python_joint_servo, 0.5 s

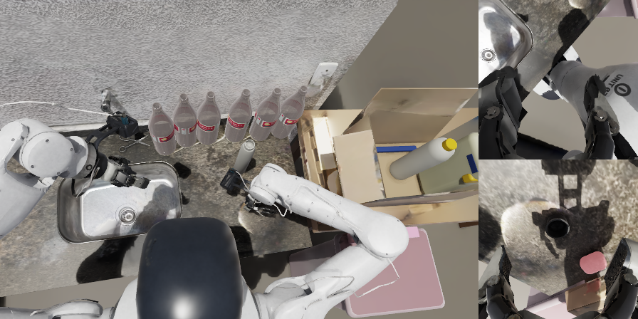R joints 41 -33 -40 -122 4 4 70, 346 -235 91, 10 1 -99, 82 -56 8, 106. L joints 95 51 -130 -98 -77 -2 -77, 331 113 429, 2 -51 -86, -56 -72 41, 65. Camera 102 -21 1194, 32 -15 -94, -8 -99 13
right.servo_j([0.713, -0.581, -0.697, -2.128, 0.072, 0.077, 1.216])
right.gripper.move(0.106)
left.servo_j([1.657, 0.883, -2.264, -1.703, -1.346, -0.032, -1.347])
left.gripper.move(0.065)

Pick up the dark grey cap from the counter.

right.servo_j([0.640, -0.563, -0.768, -2.074, 0.012, -0.059, 1.184])
right.gripper.move(0.108)
left.gripper.move(0.066)
